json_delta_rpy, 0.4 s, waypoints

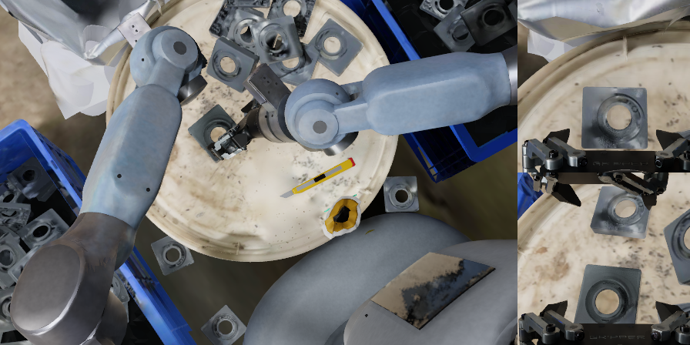R 449 4 38, 39 32 -87, 24 -94 -24, 97. L 574 32 39, 22 -3 -98, 0 -100 3, 96. Camera 204 113 1165, 13 -10 -99, -60 -80 0

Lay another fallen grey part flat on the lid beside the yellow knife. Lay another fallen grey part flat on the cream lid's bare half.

{"right": {"position": {"x": -66.7, "y": -43.0, "z": 69.6}, "rotation": {"roll": -0.4, "pitch": 3.1, "yaw": -3.4}, "grip": 1.00}, "left": {"position": {"x": -75.0, "y": 46.6, "z": 41.0}, "rotation": {"roll": -0.3, "pitch": 2.2, "yaw": 0.1}, "grip": 0.44}}
